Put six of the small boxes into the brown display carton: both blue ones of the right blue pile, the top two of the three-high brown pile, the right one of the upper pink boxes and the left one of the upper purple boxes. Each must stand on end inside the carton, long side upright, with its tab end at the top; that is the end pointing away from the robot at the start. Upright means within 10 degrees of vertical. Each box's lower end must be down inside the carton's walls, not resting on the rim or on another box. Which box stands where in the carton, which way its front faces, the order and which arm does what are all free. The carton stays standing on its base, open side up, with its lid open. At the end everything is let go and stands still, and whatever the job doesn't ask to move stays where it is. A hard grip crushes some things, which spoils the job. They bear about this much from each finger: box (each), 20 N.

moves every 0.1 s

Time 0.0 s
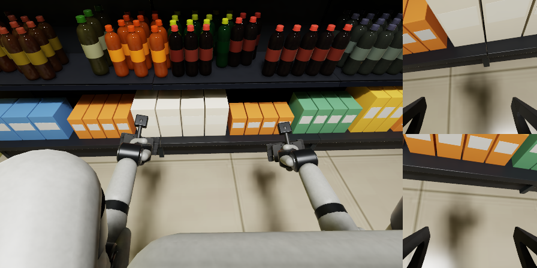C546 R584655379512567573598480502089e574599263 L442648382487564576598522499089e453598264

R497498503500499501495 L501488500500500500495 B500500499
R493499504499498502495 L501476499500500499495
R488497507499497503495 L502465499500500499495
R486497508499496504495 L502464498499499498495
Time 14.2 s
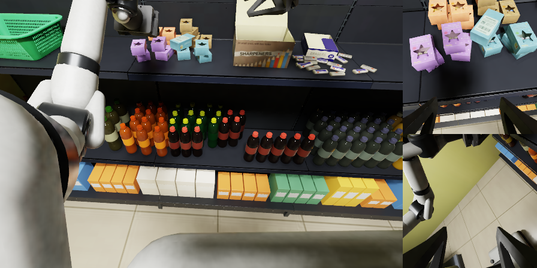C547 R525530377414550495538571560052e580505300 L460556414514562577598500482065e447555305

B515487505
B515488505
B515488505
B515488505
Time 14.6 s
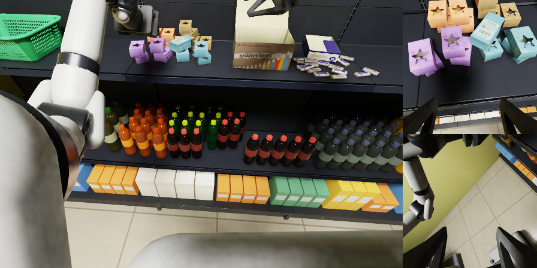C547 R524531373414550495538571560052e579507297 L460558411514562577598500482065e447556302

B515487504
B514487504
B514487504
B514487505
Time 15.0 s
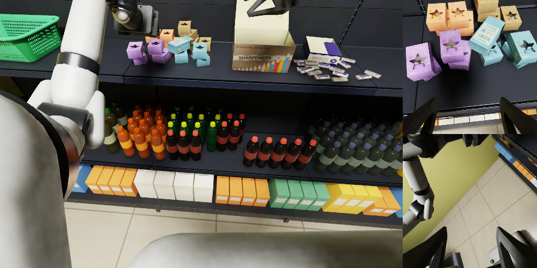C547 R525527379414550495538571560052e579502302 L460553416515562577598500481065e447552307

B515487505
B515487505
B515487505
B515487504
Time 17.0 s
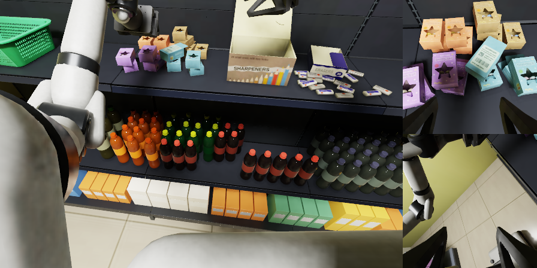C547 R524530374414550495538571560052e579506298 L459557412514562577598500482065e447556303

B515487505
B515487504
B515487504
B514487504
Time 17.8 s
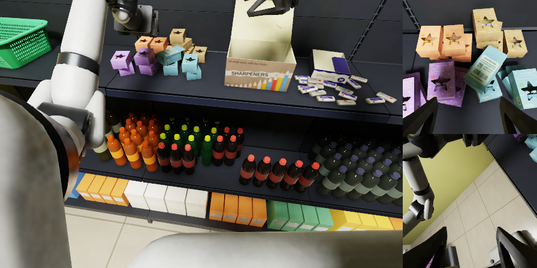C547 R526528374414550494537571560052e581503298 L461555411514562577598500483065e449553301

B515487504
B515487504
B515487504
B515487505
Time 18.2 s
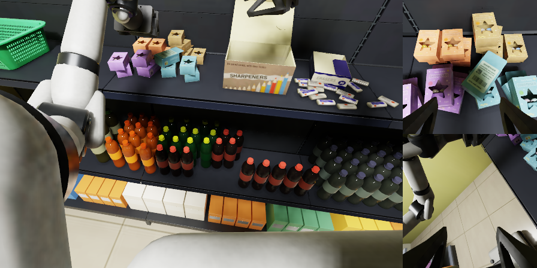C546 R527527373414550496538571560052e581502297 L463553411515562577598500481065e449552302

B514487505
B514487505
B514487505
B514487504
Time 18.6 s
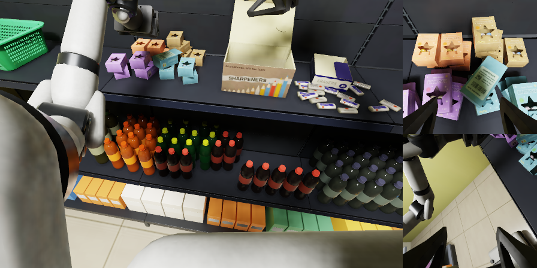C546 R525536378414550495538571560052e580511301 L461562416514562577598500482065e448561306

B515487504
B515487504
B515487505
B515487505
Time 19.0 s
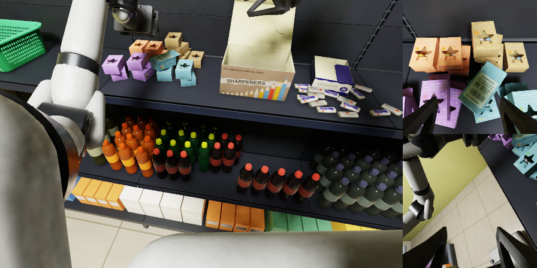C546 R524531378414550495538571560052e579506302 L459557415514562577598500482065e446556306

B514487505
B514487505
B514487504
B515488504
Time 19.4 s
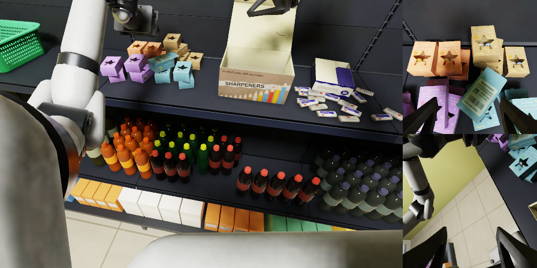C546 R528527375414550495538571560052e582502299 L463553413514562577598500482065e450552303

B515488505
B515488505
B515487505
B514487505
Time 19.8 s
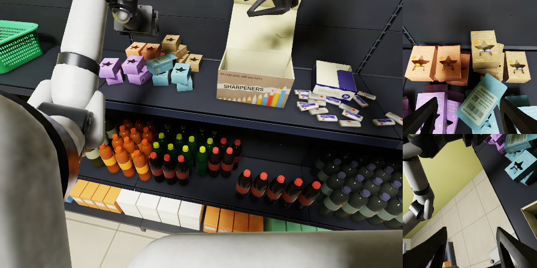C547 R523531376414550495538571560052e578507300 L458558414514562577598500482065e446557304

B514487504
B514487504
B515487504
B515487505
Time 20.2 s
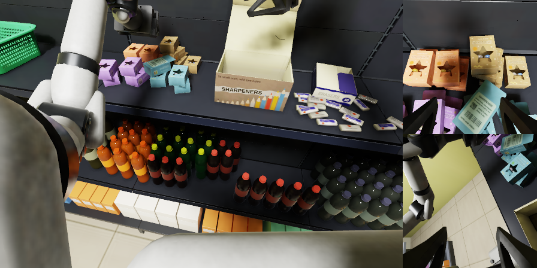C546 R523532375414550496538571559052e577507298 L459558413515562577598500481065e445557304

B515487505
B515487505
B514487504
B514487504
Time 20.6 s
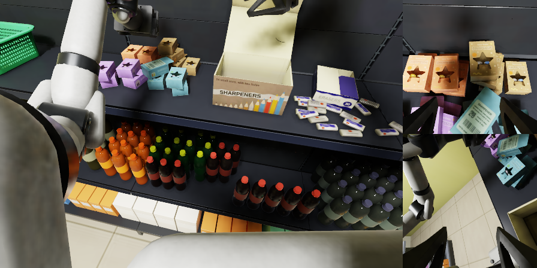C547 R525533374414550494537571560052e580508298 L460560411514562577598500483065e448558301

B514487504
B514487505
B515487505
B515487505
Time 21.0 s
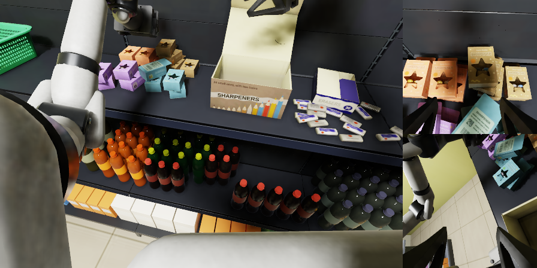C547 R522532373414550495538571560052e577507297 L458558411514562577598500482065e445557302

B515487505
B515487504
B514487504
B514487504
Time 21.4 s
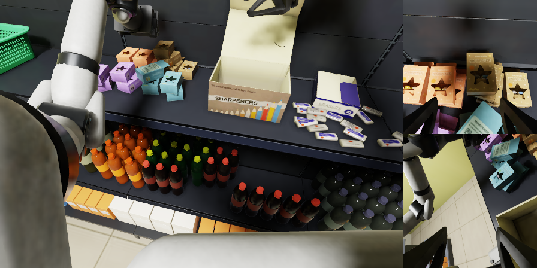C547 R524532374414550495538571560052e579507297 L459558411514562577598500482065e447557302

B514487505
B511490503
B507494502
hold
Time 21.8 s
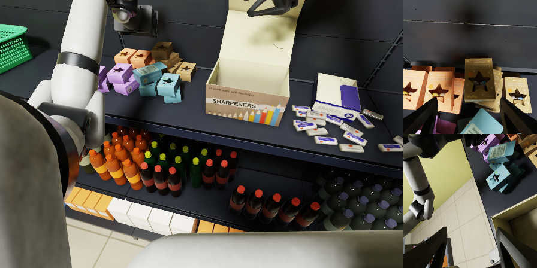C547 R527529373414550496538571560052e581504296 L463556411515562577598500481065e449554302

hold
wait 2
L505505505499500500500
L510511509497500501500
L517519513495500501500
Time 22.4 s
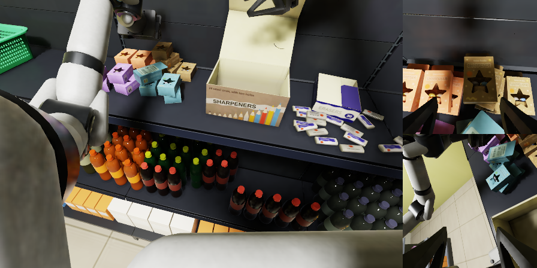C547 R527529373414550496538571560052e581504296 L464560413514565575598500482065e451553303

L520519515496500501500
Re495493498 L515520512
Re494492498 L508522508
R498495499 L502522507
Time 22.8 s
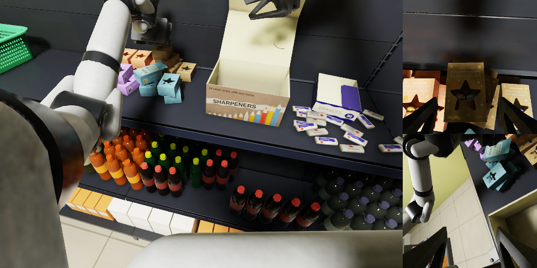C547 R529530373414551496540571559052e580503296 L470567418514565574598501481065e456552305

R496494499 L500526505
R498497499 L501520503498500500495
L503511503499500500495
L503504503500500500495
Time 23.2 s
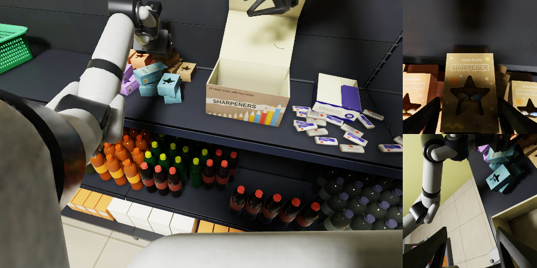C547 R527529373414551496538570560052e580503295 L469574419513567573598500482059e456553305

L502502502500501500495
Re495494499 L501501501500501500495
Re495494499 L500500500500500500495
R499498500 L500497500501500500495
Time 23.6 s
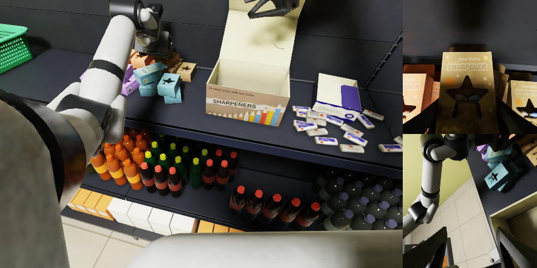C547 R528530373414551496539571559052e579502295 L470576419514567573598500481052e457553305

R499497500 L500498500501500500495
L500498501500500500495
L500499500500500500495
L499499500500500500495
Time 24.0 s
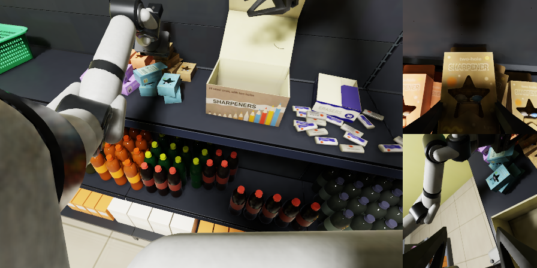C547 R527529373414551496539570560052e579502295 L470575419514567573598500481045e457553305

L500499500500500500495
L501498500500500500495
L500499500500500500495
L500499500500500500507
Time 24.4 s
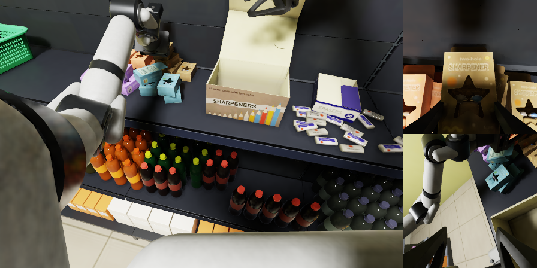C547 R528529373414551496539570559052e579502295 L470575419514567573598500481044e457553305

R501500500 L500488500
L500477500
R502501501 L503465498502501500500
R503501501 L505457497503502499500
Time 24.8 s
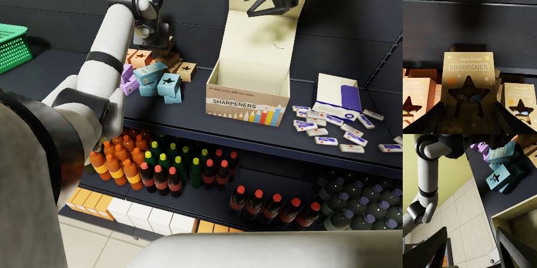C547 R527529373414550495538571560052e579502295 L471568418515567573598500480044e456551305

R504501501 L505465496503502500500
R504502501 L509473489506505499500
R505503501 L518479480509509498500
R504503501 L516489479507509498500
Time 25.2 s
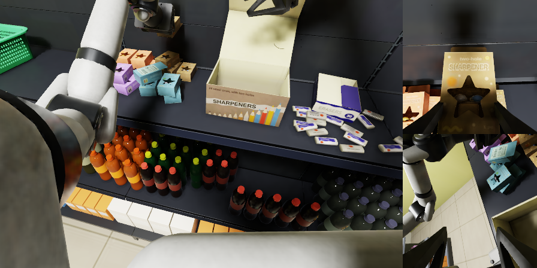C547 R527529373413550495537571560052e579502295 L478554414524557578596501470044e453554303

R505503501 L513500478506508499500e480522485
R506504502 L517497475509510498500
R506504502 L515495480508508499500
R506504501499501499500 L516500480508508499500
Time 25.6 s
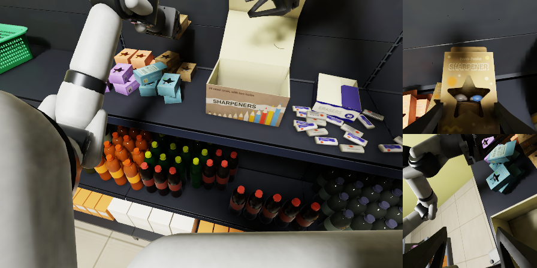C547 R528530373413550495537571560052e579502295 L483551406533547582592504460044e446562297

R506504502 L521498477510511498500
R506504502 L519501479507510498500
R506505502 L516502480507508498500
R506505501 L521498476510510498500
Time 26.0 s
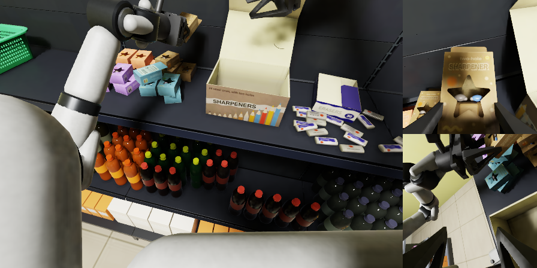C547 R529530373413550495537571559052e579502295 L491550397545535582586508449044e442569291

R506504501 L519500479507509498500
R507505502500502499500e501497497 L517503480506509499500
R507504502 L521498476510511498500
R506502502 L518499479508509499500
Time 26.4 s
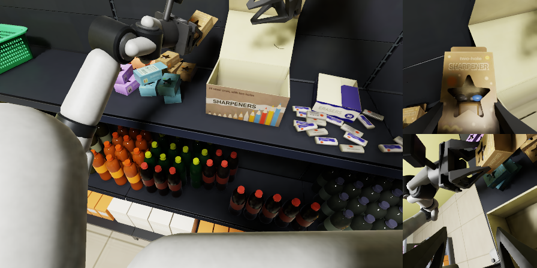C547 R530533373413549495538572558052e580502295 L500548389557523579578513439044e438574284

R507500503 L516503480507508499500
R507502503 L520499476510510498500
R506503502 L519501478507510498500
R507503502 L515503482506508499500
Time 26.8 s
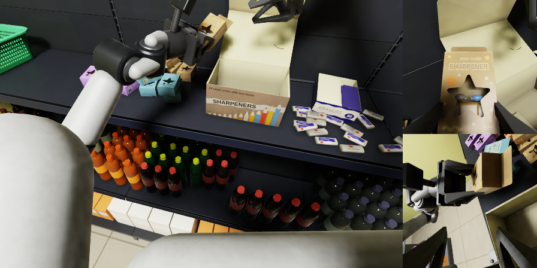C547 R532533374413549496538571559052e580502295 L507548381567513573571519432044e436578279

R507503502 L515499483508508499500
R506503502 L517499481507508499500e491498490
R506504502 L511501487504505500500e491495493
R505503502 L508500490504504500500
